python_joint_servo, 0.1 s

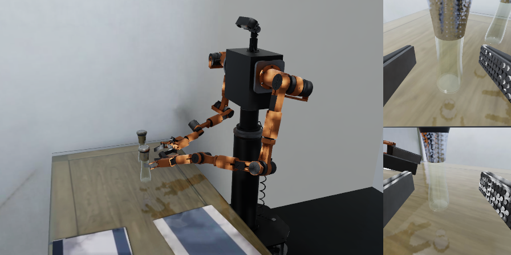R joints 90 -75 -114 -89 -23 -2 37, 474 -146 125, 91 40 -9, 40 -92 0, 71. L joints -106 -80 155 -84 -2 12 -17, 552 -43 118, 51 -79 -35, -84 -54 -1, 71. Camera 940 1680 956, -32 -88 -34, -94 34 0
right.servo_j([1.578, -1.305, -1.982, -1.556, -0.394, -0.028, 0.642])
right.gripper.move(0.071)
left.servo_j([-1.843, -1.388, 2.705, -1.460, -0.039, 0.216, -0.294])
left.gripper.move(0.071)

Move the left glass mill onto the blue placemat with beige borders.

right.servo_j([1.549, -1.302, -1.976, -1.588, -0.395, -0.003, 0.637])
right.gripper.move(0.072)
left.servo_j([-1.874, -1.455, 2.711, -1.355, -0.049, 0.180, -0.285])
left.gripper.move(0.072)
